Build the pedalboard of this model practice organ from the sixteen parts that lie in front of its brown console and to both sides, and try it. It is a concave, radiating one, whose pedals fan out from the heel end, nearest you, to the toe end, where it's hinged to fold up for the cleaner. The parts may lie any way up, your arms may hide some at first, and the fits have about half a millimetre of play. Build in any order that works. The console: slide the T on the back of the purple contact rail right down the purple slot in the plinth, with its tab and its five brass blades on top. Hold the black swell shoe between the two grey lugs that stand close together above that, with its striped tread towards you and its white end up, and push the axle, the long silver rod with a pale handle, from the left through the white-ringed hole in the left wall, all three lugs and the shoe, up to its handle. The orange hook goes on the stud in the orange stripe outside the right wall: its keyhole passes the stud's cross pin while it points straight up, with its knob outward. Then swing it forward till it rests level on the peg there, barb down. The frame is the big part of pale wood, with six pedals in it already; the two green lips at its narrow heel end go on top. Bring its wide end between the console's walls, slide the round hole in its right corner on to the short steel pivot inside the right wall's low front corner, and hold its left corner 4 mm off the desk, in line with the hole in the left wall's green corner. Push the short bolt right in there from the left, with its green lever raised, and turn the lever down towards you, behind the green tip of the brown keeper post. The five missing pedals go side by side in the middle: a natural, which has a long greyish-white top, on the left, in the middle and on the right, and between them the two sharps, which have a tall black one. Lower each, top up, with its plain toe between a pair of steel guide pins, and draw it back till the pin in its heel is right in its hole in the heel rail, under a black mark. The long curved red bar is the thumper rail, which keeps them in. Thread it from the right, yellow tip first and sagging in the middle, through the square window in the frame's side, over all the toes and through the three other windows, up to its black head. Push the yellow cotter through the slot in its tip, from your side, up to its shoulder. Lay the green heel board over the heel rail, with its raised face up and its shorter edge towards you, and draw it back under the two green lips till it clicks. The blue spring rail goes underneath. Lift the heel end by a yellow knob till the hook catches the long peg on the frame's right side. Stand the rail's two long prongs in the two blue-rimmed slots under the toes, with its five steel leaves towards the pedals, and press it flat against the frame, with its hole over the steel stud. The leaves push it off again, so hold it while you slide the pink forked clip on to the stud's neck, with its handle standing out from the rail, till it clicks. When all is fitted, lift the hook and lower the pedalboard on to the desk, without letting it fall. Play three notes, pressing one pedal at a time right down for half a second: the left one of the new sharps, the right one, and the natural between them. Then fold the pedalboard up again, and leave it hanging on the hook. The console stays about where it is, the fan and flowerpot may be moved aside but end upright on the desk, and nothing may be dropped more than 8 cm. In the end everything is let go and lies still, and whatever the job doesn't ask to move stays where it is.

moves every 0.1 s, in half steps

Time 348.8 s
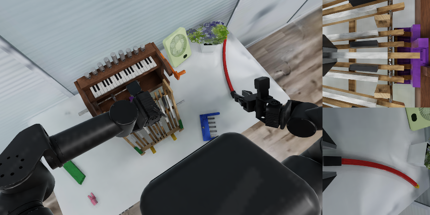C572 R593696333481572566595498530036e644584281 L487687296500600499585501552009e427600243

L504504498
L502502497
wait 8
L501508498
L502514497
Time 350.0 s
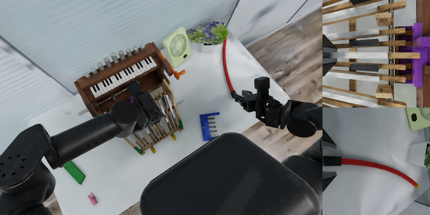C572 R593696333481572566595498530036e644584281 L487688295500600499585500552009e427601243

L501520498
L501522503
L500526500
L501528498
